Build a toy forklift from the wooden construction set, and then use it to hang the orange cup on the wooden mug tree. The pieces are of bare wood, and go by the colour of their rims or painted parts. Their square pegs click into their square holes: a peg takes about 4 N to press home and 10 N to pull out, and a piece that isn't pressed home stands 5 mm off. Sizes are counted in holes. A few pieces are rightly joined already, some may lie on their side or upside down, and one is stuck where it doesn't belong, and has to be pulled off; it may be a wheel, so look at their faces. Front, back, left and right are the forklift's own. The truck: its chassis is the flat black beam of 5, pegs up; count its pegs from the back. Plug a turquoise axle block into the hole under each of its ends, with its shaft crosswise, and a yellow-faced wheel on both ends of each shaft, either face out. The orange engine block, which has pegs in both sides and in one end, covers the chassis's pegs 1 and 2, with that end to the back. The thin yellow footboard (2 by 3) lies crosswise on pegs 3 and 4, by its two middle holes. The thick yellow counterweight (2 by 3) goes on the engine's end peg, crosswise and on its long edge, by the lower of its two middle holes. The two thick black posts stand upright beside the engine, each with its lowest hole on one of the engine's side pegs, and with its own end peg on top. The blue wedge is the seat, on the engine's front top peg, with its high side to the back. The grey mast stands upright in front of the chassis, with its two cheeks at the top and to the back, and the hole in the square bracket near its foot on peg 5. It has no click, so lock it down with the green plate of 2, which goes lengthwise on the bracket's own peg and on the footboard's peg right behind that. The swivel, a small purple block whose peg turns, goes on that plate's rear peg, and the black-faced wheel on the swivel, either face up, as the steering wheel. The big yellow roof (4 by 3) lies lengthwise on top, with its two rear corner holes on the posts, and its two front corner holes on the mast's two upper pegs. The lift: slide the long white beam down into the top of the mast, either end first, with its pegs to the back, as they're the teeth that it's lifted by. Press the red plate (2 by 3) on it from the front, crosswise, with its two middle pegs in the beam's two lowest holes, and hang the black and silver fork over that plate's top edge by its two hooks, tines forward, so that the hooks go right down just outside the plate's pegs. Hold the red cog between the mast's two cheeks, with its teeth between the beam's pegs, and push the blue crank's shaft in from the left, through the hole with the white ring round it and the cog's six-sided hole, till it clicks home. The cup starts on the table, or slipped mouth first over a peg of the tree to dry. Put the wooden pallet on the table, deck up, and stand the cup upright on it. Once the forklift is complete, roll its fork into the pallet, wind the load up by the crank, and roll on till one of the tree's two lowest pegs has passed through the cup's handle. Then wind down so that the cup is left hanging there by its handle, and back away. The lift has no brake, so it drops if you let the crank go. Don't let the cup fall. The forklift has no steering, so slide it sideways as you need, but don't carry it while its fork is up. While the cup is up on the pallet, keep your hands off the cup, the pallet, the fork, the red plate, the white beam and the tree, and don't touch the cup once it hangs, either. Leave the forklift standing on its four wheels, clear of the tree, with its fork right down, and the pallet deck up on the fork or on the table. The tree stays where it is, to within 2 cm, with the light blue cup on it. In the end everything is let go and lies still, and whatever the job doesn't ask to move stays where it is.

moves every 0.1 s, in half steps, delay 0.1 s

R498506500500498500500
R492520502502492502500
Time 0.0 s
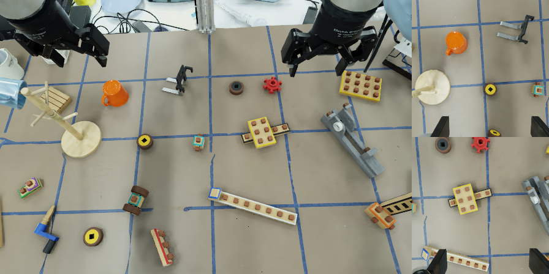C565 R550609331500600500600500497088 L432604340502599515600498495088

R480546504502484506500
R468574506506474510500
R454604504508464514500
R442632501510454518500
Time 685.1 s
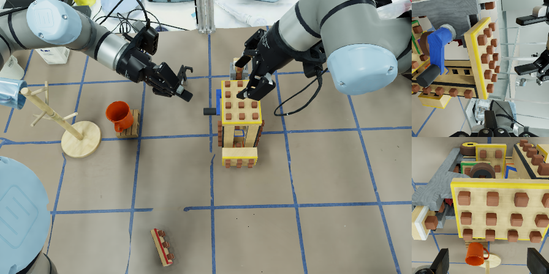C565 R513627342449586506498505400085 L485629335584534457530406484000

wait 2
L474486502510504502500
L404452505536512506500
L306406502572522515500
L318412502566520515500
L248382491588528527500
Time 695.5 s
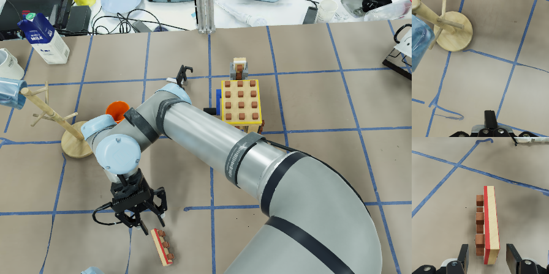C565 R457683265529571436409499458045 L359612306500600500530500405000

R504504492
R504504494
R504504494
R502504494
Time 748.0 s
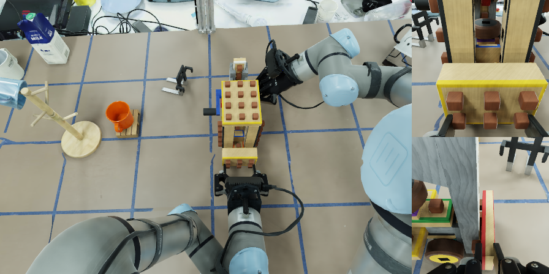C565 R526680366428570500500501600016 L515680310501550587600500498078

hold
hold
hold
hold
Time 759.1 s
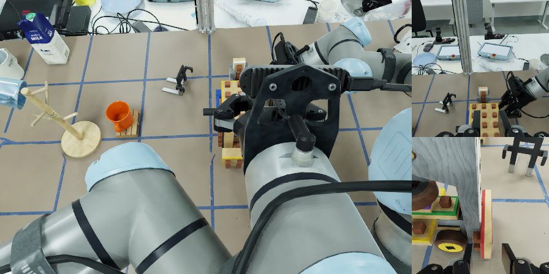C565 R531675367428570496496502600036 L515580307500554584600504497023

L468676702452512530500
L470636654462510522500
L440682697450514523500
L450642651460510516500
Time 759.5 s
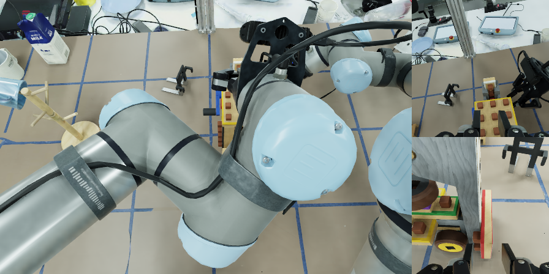C565 R531675367428570496496502600036 L513599328496567574598515491023

L412692693448514515500
L428648649458510508500
L388694681448514505500
L407648637460510500500
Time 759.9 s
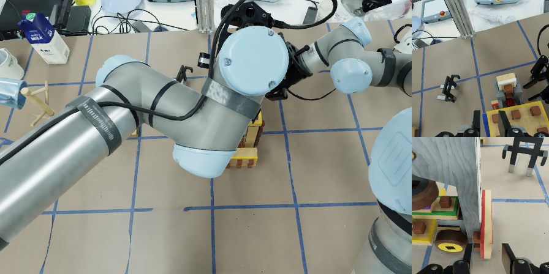C565 R531675367428570496496502600036 L505619349494580559597519483023

L370684659452512496500
L397640619464510494500
L365664633458510488500
L349672632458510484500
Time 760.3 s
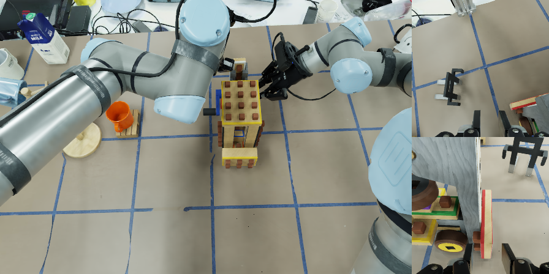C565 R531675367428570496496502600036 L492640366497590544596515475023

L375636605466508486500
L377628593470508484500
L403596569478506486500
L430566547486504488500
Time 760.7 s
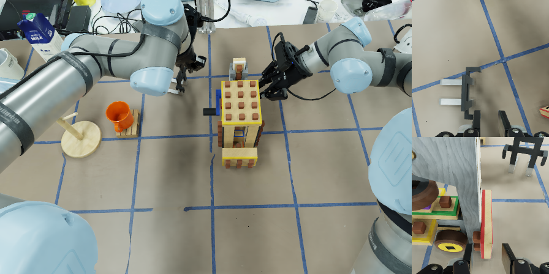C565 R531675367428570496496502600036 L477658380504596529595505470023

L454540530492502492500
L474520518496502496500
L486508510
L494502506
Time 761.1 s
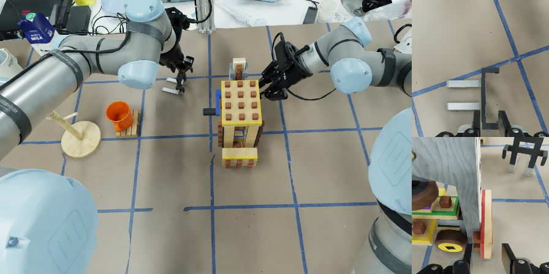C565 R531675367428570496496502600036 L470664384508597525595501468023

L496500504
hold
hold
hold
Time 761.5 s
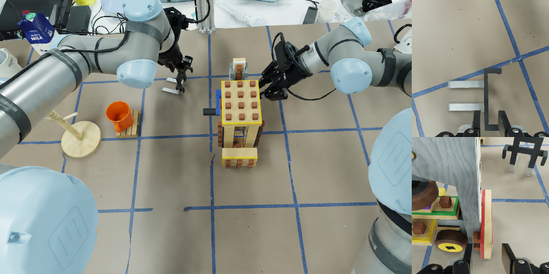C565 R531675367428570496496502600036 L469664384508597524595500468023

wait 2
L502508502
L502516504500500498500
L502522506
L500526506
L500526506498500498500
L500524504
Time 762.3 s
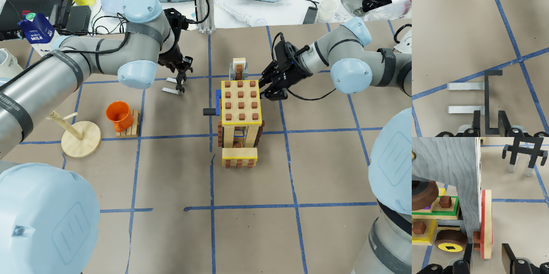C565 R531675367428570496496502600036 L469666385509597525595500468023

L500522502
L500520504
L500518504
L502516504
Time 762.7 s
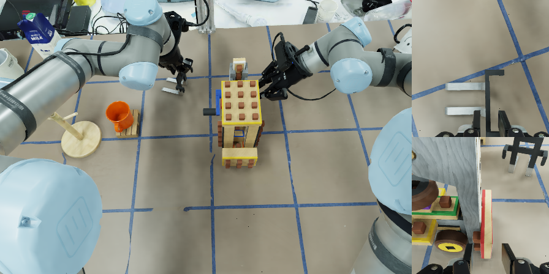C565 R531675367428570496496502600036 L469669386509597524595499468023

L502516504
L502514504
L502514504
L502512504
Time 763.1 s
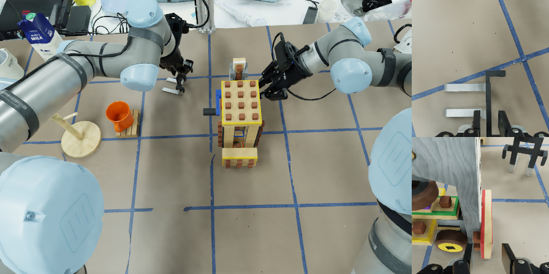C565 R531675367428570496496502600036 L469671386509597524595499468023

L502510504
L502510502
L502510502
L502508502
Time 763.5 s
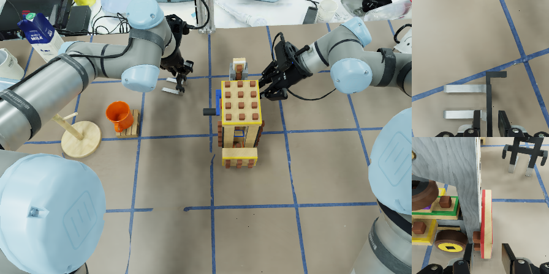C565 R531675367428570496496502600036 L470672387509597524595499468023

L502508502
L502508502
L502508502
L502508502
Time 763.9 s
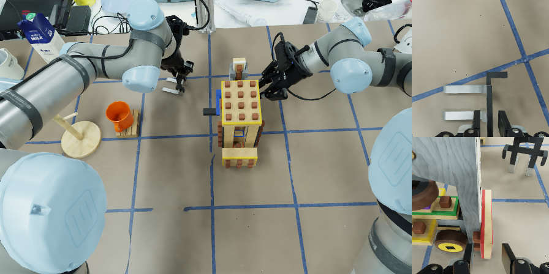C565 R531675367428570496496502600036 L470673387509597524595499468023

L502508502
L502508502
L502508502
L502506500
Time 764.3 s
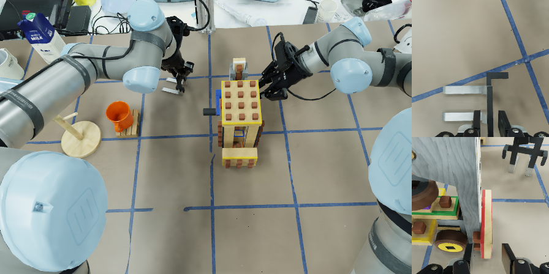C565 R531675367428570496496502600036 L470674387509597524595499468023

L502504500
hold
hold
hold
L502502500500500500476
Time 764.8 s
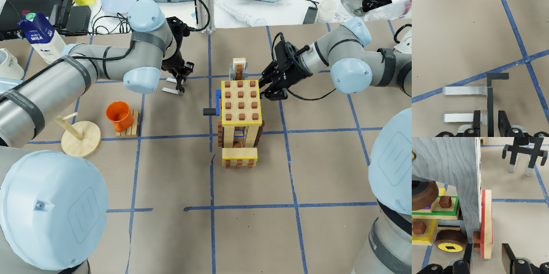C565 R531675367428570496496502600036 L470674387509597524595499468023

L502502498500500500476
L502502498500500500476
hold
L500500498500500500484
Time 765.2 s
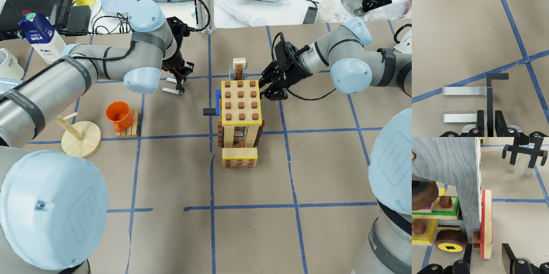C565 R531675367428570496496502600036 L470675387509597524595499468011

L500500500500500500493
L500500500500500500493
L500500500500500500493
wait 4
L498464500
L498428500
L498428500
L498434504
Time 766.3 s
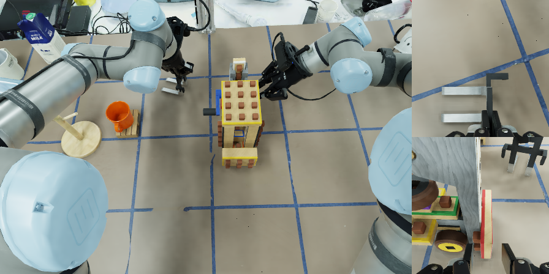C565 R531675367428570496496502600036 L470673387509597523595499468007

L498456502
L498472502
L498482502
L498486504
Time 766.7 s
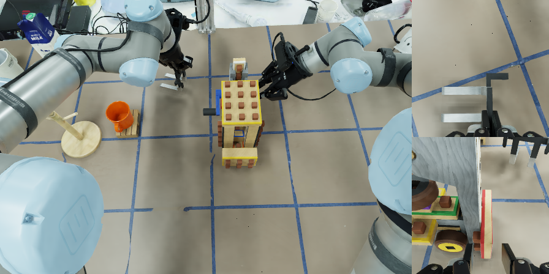C565 R531675367428570496496502600036 L470667387509597523595499468007

L498488504
L498492504
L498496502
hold
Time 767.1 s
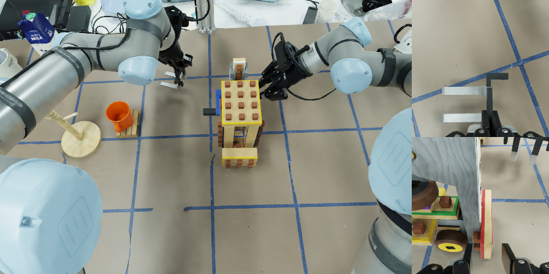C565 R531675367428570496496502600036 L470666387509597524595499468007

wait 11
L496496496500502500493
L486480484500508498493
L470456464500518496493
L449426439500528494493
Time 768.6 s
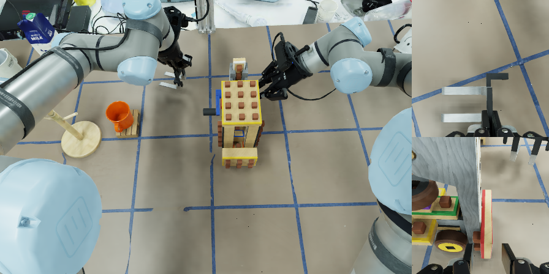C565 R531675367428570496496502600036 L469665386510597524594499467007

L433400411502540492493
L421382385504548490493
L417370359508556486493
L416368339512560484493
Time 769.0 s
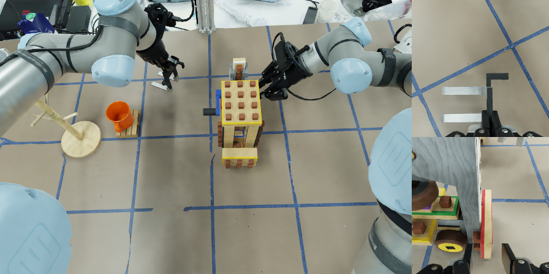C565 R531675367428570496496502600036 L462655377516596522588496453006

L422372325518564484493
L434382319522562484493
L446396321524560484493
L458414330526556486493
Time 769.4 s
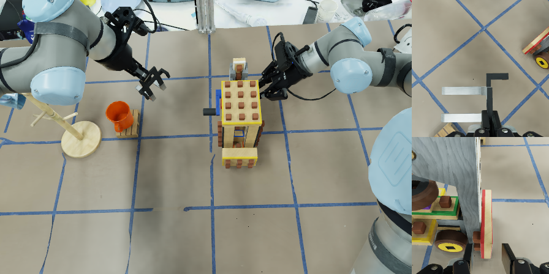C565 R531675367428570496496502600036 L452640357528593522573494432006

L470432348524548486494
L481448372522540490494
L489464406518530492493
L493478438512518494494
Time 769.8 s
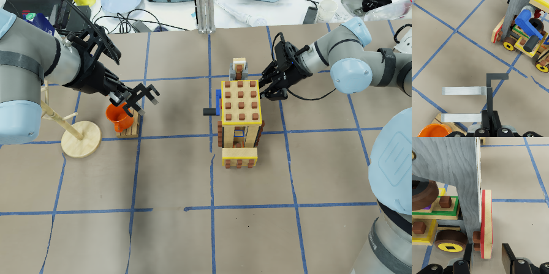C565 R531675367428570496496502600036 L448631338538589524557497418006

L496486464508510498494
L498492482504506498494
L498496492
L500498496
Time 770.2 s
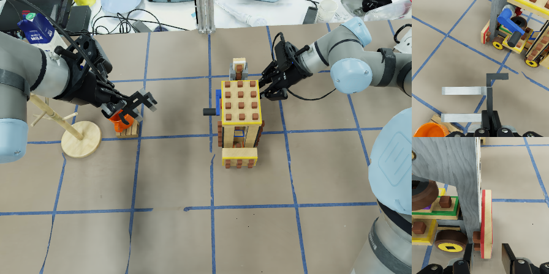C565 R531675367428570496496502600036 L448629333541588525552500414006

hold
hold
hold
hold
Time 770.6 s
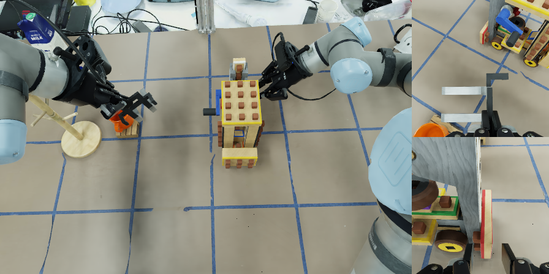C565 R531675367428570496496502600036 L448629332542587525551500414006

hold
R508456500
R516412500
R524368502
R530342502
R534326502
R536320502
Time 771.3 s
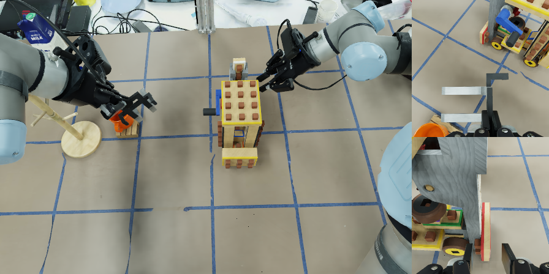C565 R534661367428570496496502600036 L448628332542587525551500414006

R528362500
R528360500
R528356500
R530342500
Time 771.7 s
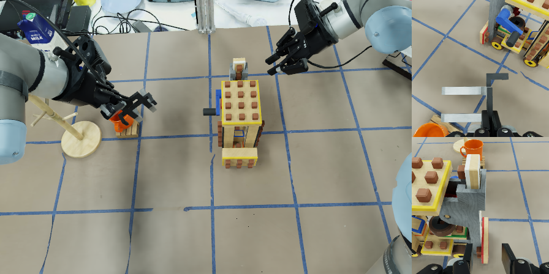C565 R538643367428570496496502600036 L448628332542587525551500414006

R532330500
R526366500500500500486
R518406500500500500486
R510446498500500500486
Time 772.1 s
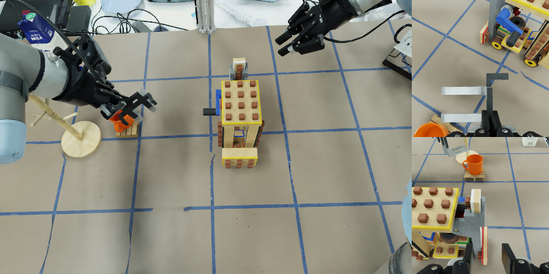C565 R541624367428570496496502600036 L448629332542587525551500414006

R506474500
R502488500500500500493
R502494500
hold
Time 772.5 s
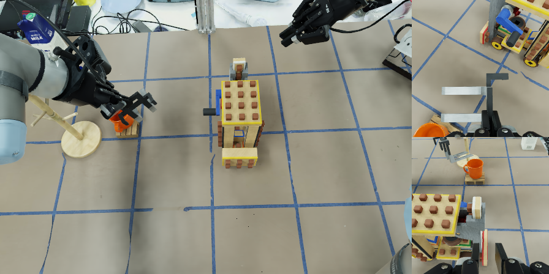C565 R542619367428570496496502600022 L448629332542587525551500414006

hold
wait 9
R482500498500496498500
R430500493500488494500
R358498481502474488500
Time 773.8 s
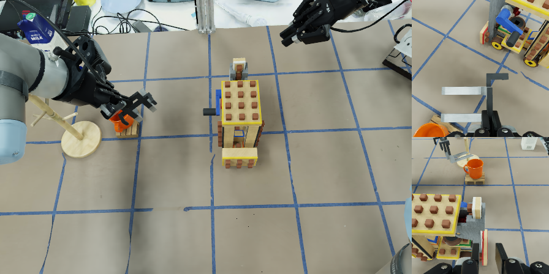C565 R542619367429570495496502600022 L448629332542587525551500414006

R276498464502460480500
R302500466502464484500
R251498445504456478500
R213498417508450476500
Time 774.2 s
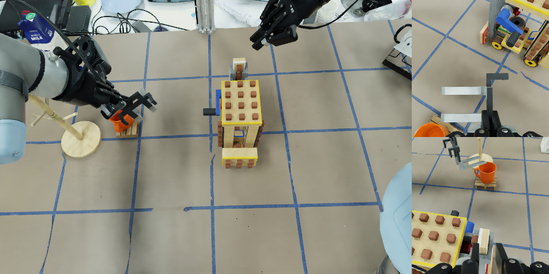C565 R521619364434574487483502598022 L448629332542587525551500414006

R263498428506460480500
R237496403510456480500
R309498424506468486500
R293496404508464484500
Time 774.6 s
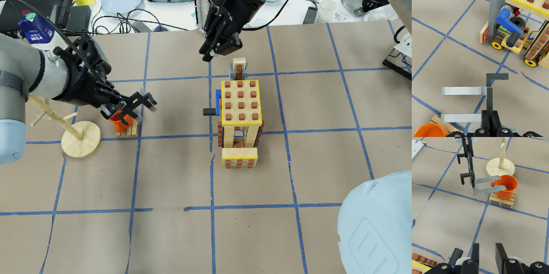C565 R491618355444580478465502594022 L448628332542587525551500414006

R299496398510466486500
R325498406508470488500
R373498429506478490500
R422500455504488494500
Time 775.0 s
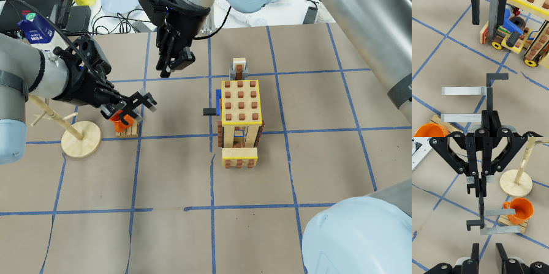C565 R467618344452584474453501588022 L448628332542587525551500414006

R458502476502494496500
R480502488
R490502496
R494502498
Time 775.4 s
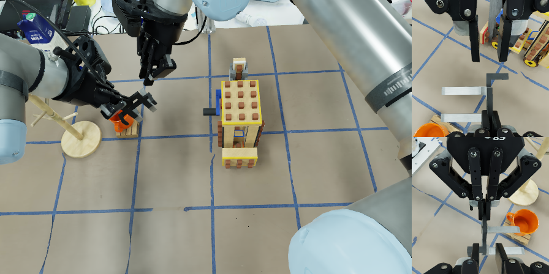C565 R460617340455585473449501586022 L448628332542587525551500414006

hold
hold
hold
hold
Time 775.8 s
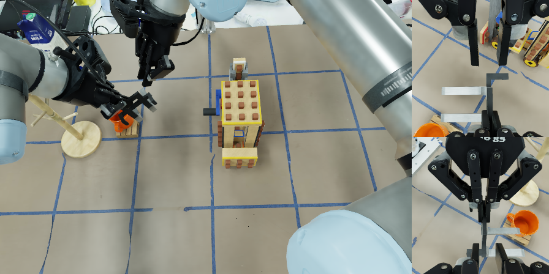C565 R460618339456585473449501586022 L448629332542587525551500414006

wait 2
R498506498
R496512496
R492518492
R490522490
R488520488
R490514490
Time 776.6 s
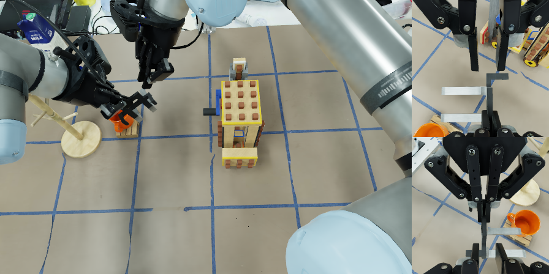C565 R459620339456585473449501586022 L448629332542587525551500414006

R492512492
R492510492
R492510492
R492510492
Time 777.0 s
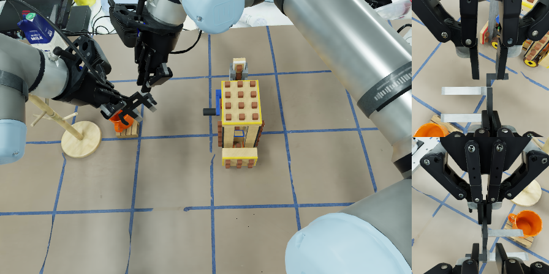C565 R458622338456585473449501586022 L448629332542587525551500414006

R492510492
R492508494
R494508494
R494506494
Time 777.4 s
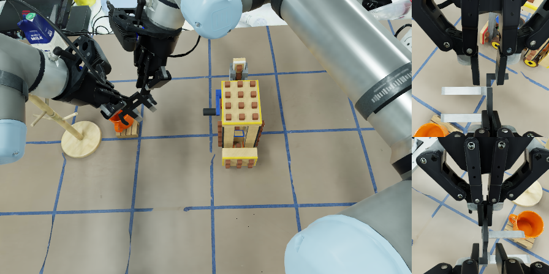C565 R457624338456585473449501586022 L448629332542587525551500414006

R494506494
R496504494
R496504496
R496504496
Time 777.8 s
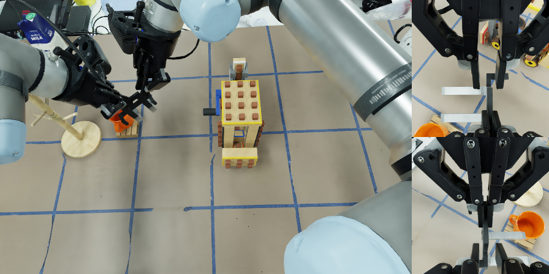C565 R456625337456585473449501586022 L448629332542587525551500414006

R496504496
R496504496
R496504496
R496504494
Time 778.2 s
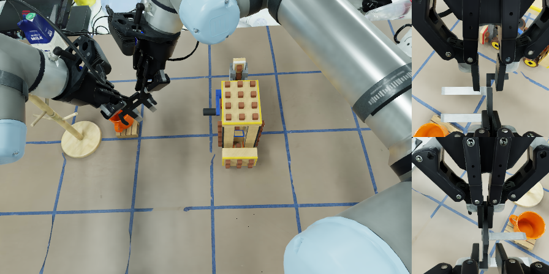C565 R456626337456585473449501586022 L448629332542587525551500414006

R494506494
R494506494
R496504496
R496502496
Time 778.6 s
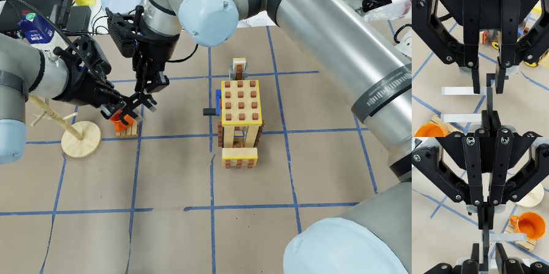C565 R456626337456585473449501586022 L448629332542587525551500414006

hold
hold
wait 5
R502498500500500500478
R502500500500500500478
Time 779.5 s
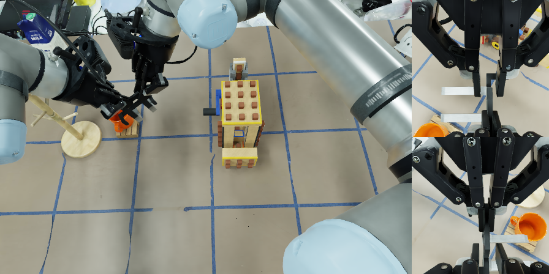C565 R455627336455585473449501586022 L448629332542587525551500414006

R502500500500500500478
hold
R500500502500500500486
R500500502500500500495
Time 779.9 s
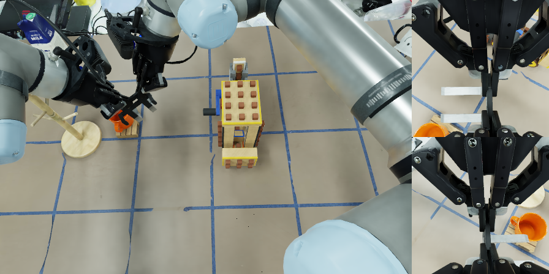C565 R455627336455585473449501586006 L448629332542587525551500414006

R500500502500500500495
R500500502500500500495
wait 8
L500500500500500500518
L500500500500500500518
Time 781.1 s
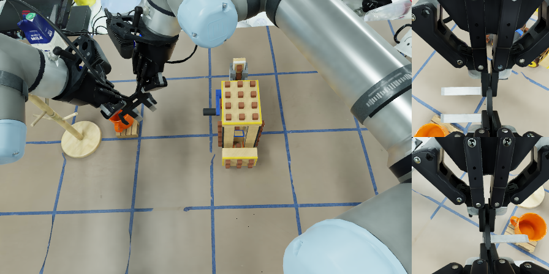C565 R455626336455585473449501586006 L448628332542587525551500414006

L500500500500500500518
L500500500500500500518
L500500500500500500515
hold
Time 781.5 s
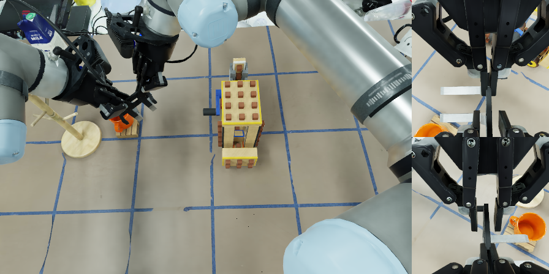C565 R455626336455585473449501586006 L448628332542587525551500414024

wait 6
L488478492
L478456486
L468436482
L462420480
L470436484
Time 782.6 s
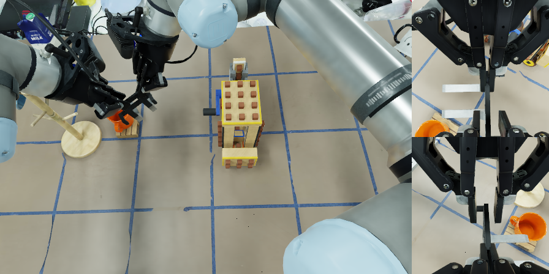C565 R455627336455585473449501586006 L446624331542587525551500414024

L478454488
L488472494
L494484498
L496490500
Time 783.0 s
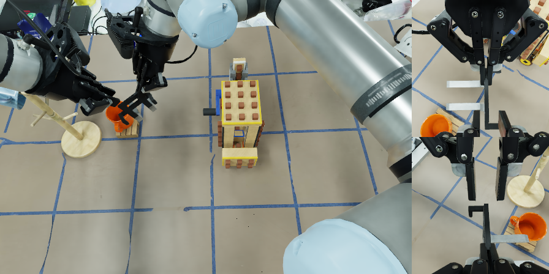C565 R455627336455585473449501586006 L443618329542587525551500414024

L498494500
hold
hold
hold
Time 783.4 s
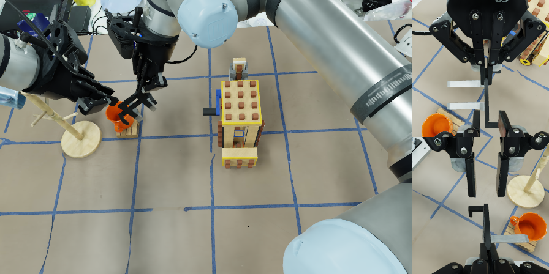C565 R455627336455585473449501586006 L443617329542587525551500414024

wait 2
R518504528502504504495
R569512599506518514495
R648520688514536528495
R640520675512534526495
R712522726520546536495
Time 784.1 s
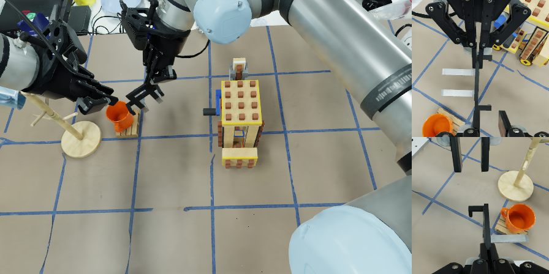C565 R462628346450584478455497589006 L443617329542587525551500414024

R670514670516536528495
R730512696524544534495
R679506644518534524495
R712506648522536526495
